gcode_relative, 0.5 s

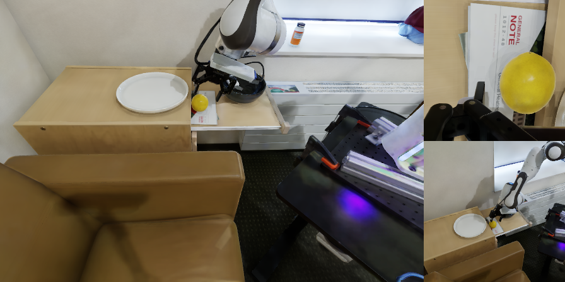R 564 198 73, 22 30 -93, 59 72 37, 77. Camera 110 614 492, 48 -49 -73, -68 -74 5

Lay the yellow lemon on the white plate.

G91 G1 X4.3 Y5.4 Z-17.0 A-0.1 B-0.3 C-0.4 S77.0
